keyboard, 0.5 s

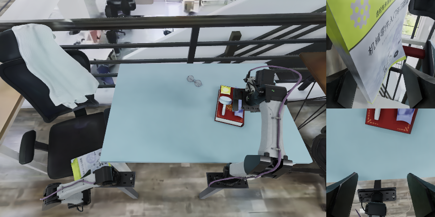R 377 694 448, 4 88 48, 100 0 -8, 82. L -531 1275 275, -34 28 90, -11 -96 26, 70. Camera 974, -1 84 55, 100 1 0

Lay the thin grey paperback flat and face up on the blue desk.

R> s1 L> f1 x4
